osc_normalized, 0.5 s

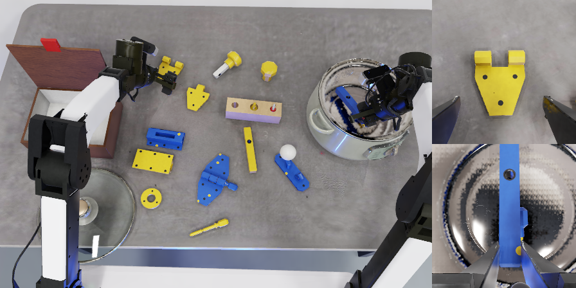R 436 -371 96, 24 13 -96, 35 -93 -4, 19. L 596 162 44, 61 -30 -73, -44 -90 0, 78. Camera 2 1 882, 41 0 -91, 1 -100 1

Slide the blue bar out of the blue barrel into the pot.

[0.002, -0.002, 0.000, -0.009, 0.007, 0.005, 0.30, 0.016, -0.003, -0.017, -0.008, -0.003, 0.011, -0.79]
